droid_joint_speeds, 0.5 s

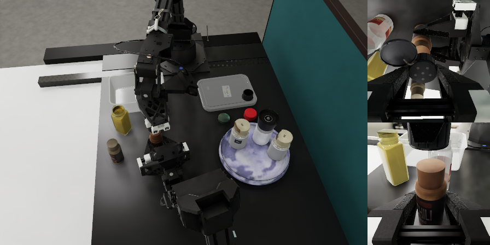R joints 14 29 41 0 -63 0, -124 29 54, -24 96 -11, 97 24 1, 36. L joints -15 20 -12 -1 82 -120, -124 21 149, -1 -2 -100, 25 -97 1, 35. Camera -98 -466 815, 7 59 -81, 99 -12 0

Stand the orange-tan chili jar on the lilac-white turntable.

[0.00, 0.00, -0.01, 0.00, 0.00, 0.00, 1.00, 0.00, 0.00, 0.00, 0.00, 0.00, 0.00, 1.00]
